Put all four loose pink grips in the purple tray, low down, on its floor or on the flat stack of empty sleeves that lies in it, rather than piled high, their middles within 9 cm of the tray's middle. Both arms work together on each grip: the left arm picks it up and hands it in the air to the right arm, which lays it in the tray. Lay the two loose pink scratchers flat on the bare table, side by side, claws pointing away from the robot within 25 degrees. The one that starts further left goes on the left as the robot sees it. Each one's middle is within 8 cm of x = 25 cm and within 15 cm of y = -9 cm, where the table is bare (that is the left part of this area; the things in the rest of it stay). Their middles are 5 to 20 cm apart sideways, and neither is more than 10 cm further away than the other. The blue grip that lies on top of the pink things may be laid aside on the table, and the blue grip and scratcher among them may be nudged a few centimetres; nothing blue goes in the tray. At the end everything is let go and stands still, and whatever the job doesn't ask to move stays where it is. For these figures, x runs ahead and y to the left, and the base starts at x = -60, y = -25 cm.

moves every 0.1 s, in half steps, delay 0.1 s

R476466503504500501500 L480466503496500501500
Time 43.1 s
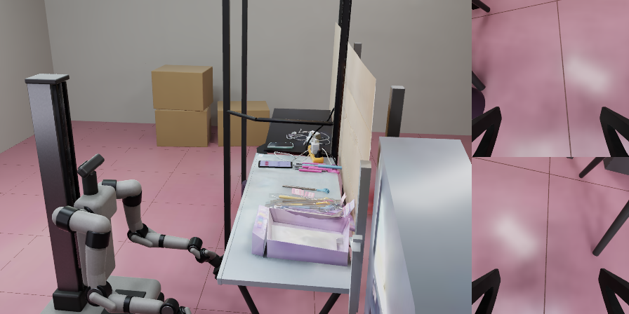C521 R479836612572565477490477403089e363784639 L495840751574568499482519404089e378785760

R452430505510502501500 L461432508492498501500
R438412505512502500500 L451410511492498501500
R427418500512504502500 L445416514493496505500
R428420508515502504500 L443418510491498505500
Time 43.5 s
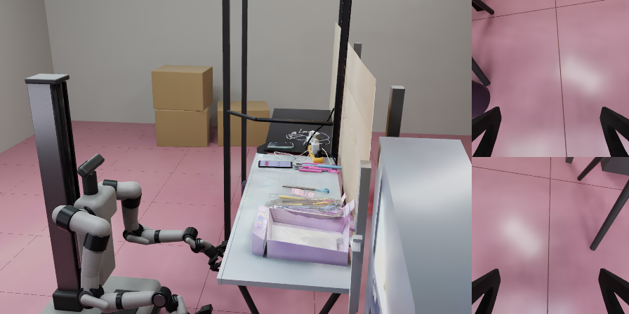C521 R471821614572566481488484402089e355786637 L488826751573569497483513402089e372787763

R433416510514502502500 L443414512490498503500
R438410507512502502500 L447412512492498503500
R443408508512502502500 L450412507490498503500
R452402503512502500500 L459406508490498501500
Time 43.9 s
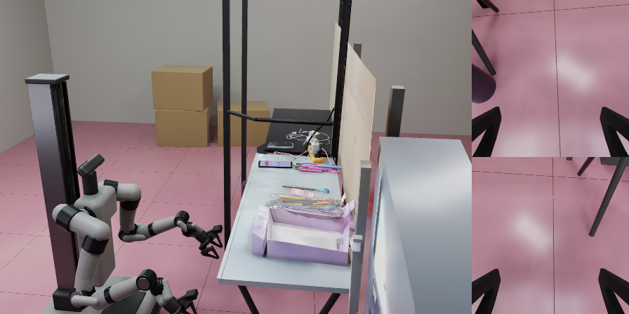C521 R457803615570570486487493401089e349787636 L477808754571571494484507402089e366788765

R460396502512500500500 L465402511490498501500
R469390496508500501500 L471400506490498503500
R478380485498498498500 L481390509494498501500
R484426488499500504500e495428477 L492430511e493434519
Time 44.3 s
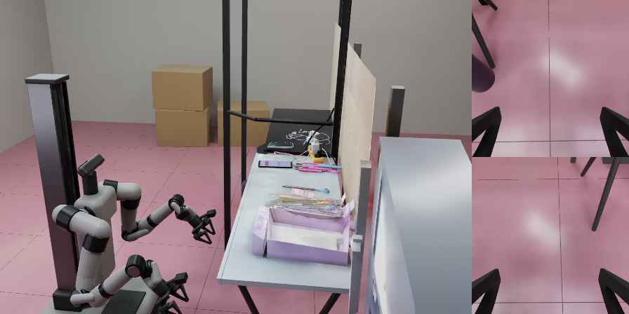C521 R449783616571570492487502401089e351784632 L469789755569572488485498401089e369786766

R486424484497500505500e492416483 L493432519504498501500e493422509
R492444497501502510500e494422499 L493454511e480424505
R490422485499500504500e492412487 L492426517503498504500e497416508
R491440491499502506500e494420499 L496442513e487420506
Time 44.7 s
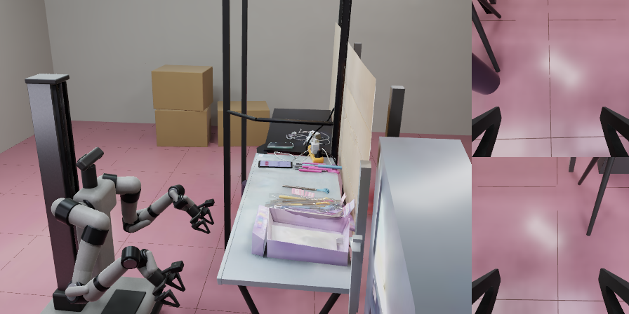C521 R447771613571570493489502401089e350773627 L468777756568572488484498401089e370776770

R493464495500508512500e496428513 L497468510503496504500e475424506
R495442491499502508500e498418498 L497444510503498504500e493424495
R493448497502504512500e496420501 L496450517503496504500e486424500
R494420483499500504500e498410486 L503422518503496504500e505416503
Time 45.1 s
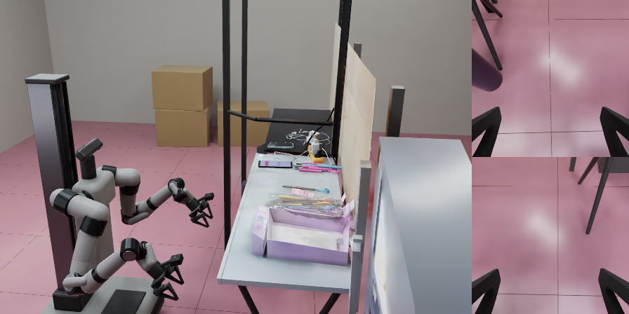C521 R446763612569572493488502401089e349763626 L467769758567574488484498401089e369766771

R497440490499502506500e500418498 L501442510e489420506
R499460494497508510500e502428514 L501466510e475422508
R499440492499502506500e500418498 L500444512e492422499
R495442497501504510500e500420500 L499452518e484424502
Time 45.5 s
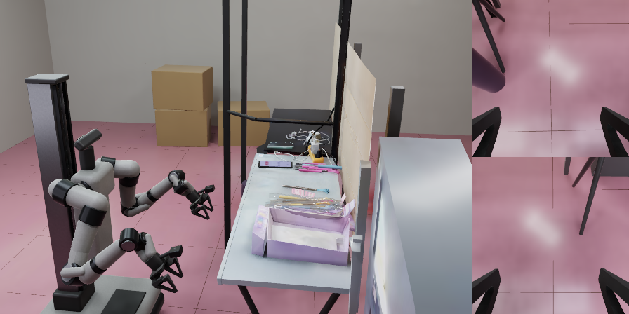C521 R446754611568573493488501401089e349752625 L467761759565575488484498401089e369755772

R494420483499500504500e498410486 L505420520502498502500e505416503
R497440490499506510500e500418498 L501444510e492420503
R497418482499500504500e500408486 L504422516503498504500e507414505
R497440490501502506500e500418498 L504442512e493420505
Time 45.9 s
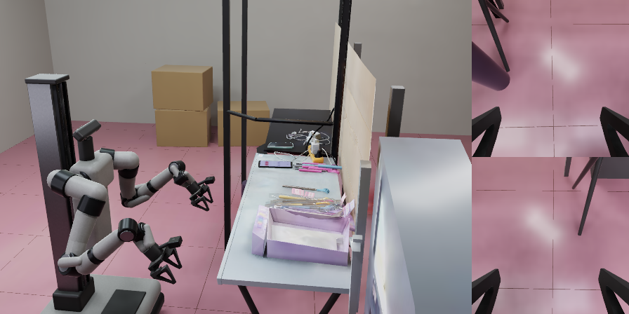C521 R446743609567574494489502401089e349740623 L467750761564576488484498401089e369744774

R497458494497508510500e502430514 L501466510e478424505
R496438488499504506500e500418498 L502444514503498504500e493422497
R495446497501504510500e500422502 L498452516e488424498
R496420484499500504500e500408486 L506416517e506420497
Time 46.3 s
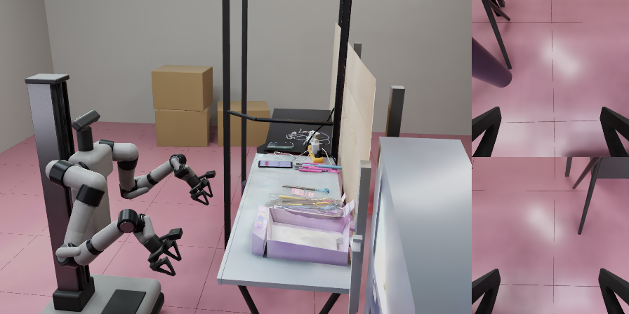C521 R446734608565575494489502401089e349730622 L467743763562577489485498401089e369733776

R497438490499502506500e500418498 L501442508e490422499
R497458494497506510500e502430514 L501468510e476426501
R496438488499504506500e502418498 L502446514503498504500e495424493
R497444496501504508500e503424504 L497454510501498506500e493426493
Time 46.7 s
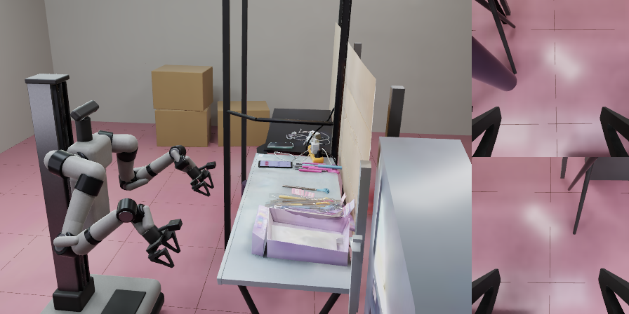C521 R445725606564577494488501401089e349718620 L467734764562578490485499401089e369723777

R496422488499500504500e500410488 L508416513502498500500e509420495
R497440490499502506500e500418498 L502442512e492424497
R497460496497506508500e504430514 L503464510e478426499
R497438490499502506500e502418498 L502442512502498502500e495424495
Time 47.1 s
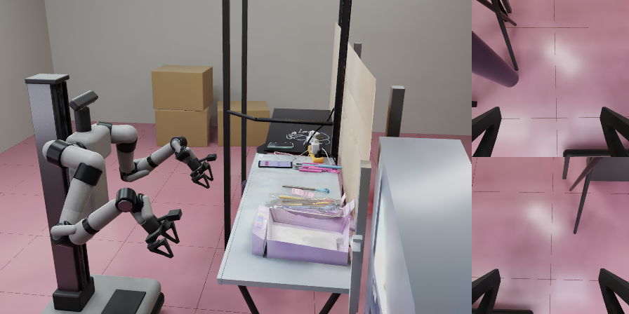C521 R445715604563578494488501401089e349707618 L468724766561578490485499401089e370712777

R498442500501504510500e502422502 L495452509e491426493
R496420488499500504500e501410490 L506418513502498502500e507420495
R497436494499506508500e503422504 L503440510e495422497
R499416490498500502500e501412492 L506418515502500502500e506416503
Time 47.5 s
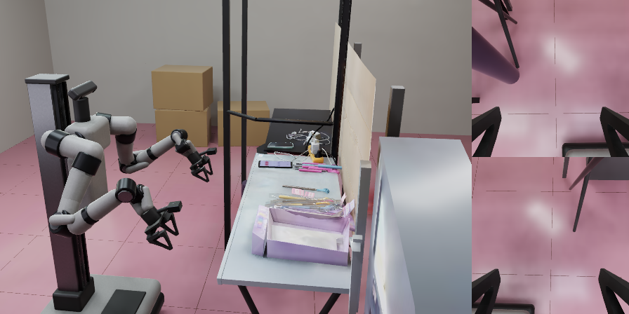C521 R445706604561579495489502401089e349696618 L467715767558581490485499401089e370701778

R497438492499504504500e501424504 L501442510e492420503
R497460496497508508500e503436518 L503464510e480426501
R499436494499502504500e503424504 L501444510e492428489
R499442504501504508500e503426508 L495454507e488430490
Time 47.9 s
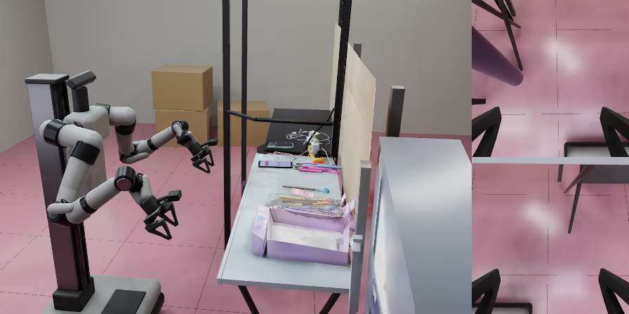C521 R445697603560580494488501401089e349685617 L468707768558581490485499401089e371690780

R497420492498500502500e499414496 L504420514502498500500e505424489
R497438494499504504500e501424506 L503440506e495426493
R498460498499508508500e502436518 L505464505e483430494
R497438496499502504500e501424506 L503442508e494430489
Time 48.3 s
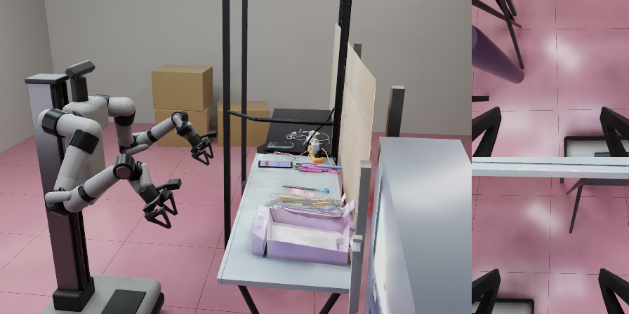C521 R445687602560580494488501401089e349675616 L468697769557581491485499401089e371680780

R497442505501504508500e501426508 L495454505e490430489
R497420496498500502500e499414496 L505420507502498500500e507426489
R497438496499502504500e501426506 L503440504e497426490
R498462498499508508500e502436518 L505464503e483430494
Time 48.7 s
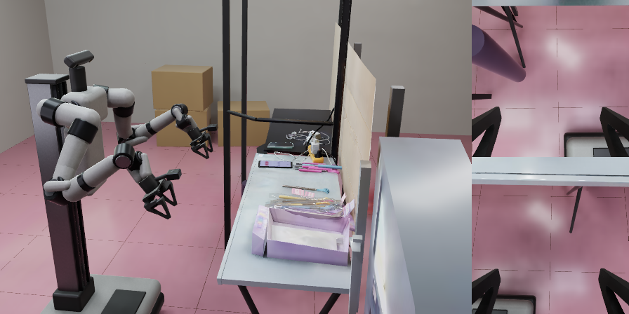C521 R445677603559581495489502401089e349665616 L468688770556582491485500401089e370670780

R497438496499502504500e501424506 L500444502500498502500e494430489
R499444506501504508500e501428508 L494454501e490430489
R498420498498498502500e499414496 L507416505e506426487
R498438498499502504500e501426506 L505438505e495428491
